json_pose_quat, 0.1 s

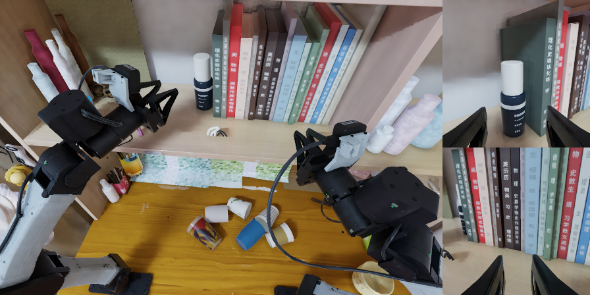R 200 -179 560, 92 37 11, 37 -93 0, 26. L 280 128 598, 83 -54 17, -55 -84 1, 53. Camera -130 -31 868, 67 5 -74, 8 -100 1
{"right": {"position": [0.200, -0.179, 0.560], "rotation": [0.139, -0.656, -0.126, -0.731], "gripper": 0.026}, "left": {"position": [0.280, 0.128, 0.598], "rotation": [0.219, 0.620, -0.181, 0.731], "gripper": 0.053}}

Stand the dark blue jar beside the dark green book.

{"right": {"position": [0.199, -0.179, 0.560]}, "left": {"position": [0.283, 0.127, 0.596], "rotation": [0.211, 0.624, -0.179, 0.731]}}
